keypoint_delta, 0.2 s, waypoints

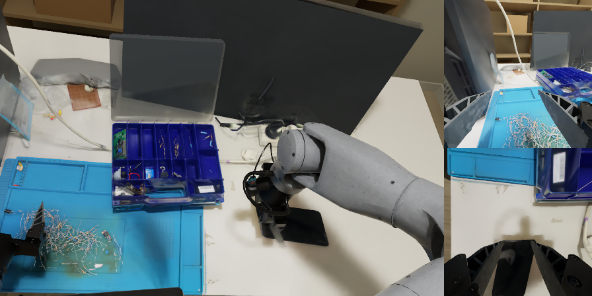R 254 829 396, -9 100 -1, -13 0 99, 45. L -230 759 331, 7 26 96, 100 -1 -7, 83. Camera 893, 17 82 55, 98 -20 0

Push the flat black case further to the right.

R496505499502500505502500496
